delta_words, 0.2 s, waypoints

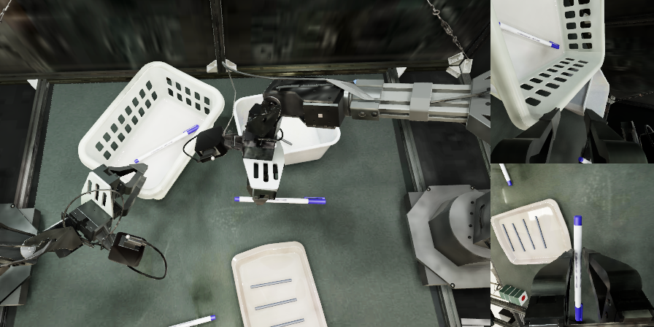R 30 666 220, -11 92 -37, 3 37 93, 8. L -180 638 253, 56 50 66, 35 -86 36, 24. Camera 796, 1 92 40, 100 -1 0

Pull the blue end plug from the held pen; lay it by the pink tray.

R right 13 up 12 away 26 tipnear 4 cw 5 tipleft 2 close 8 L right 24 up 3 away 11 ccw 3 tipright 1 open 1
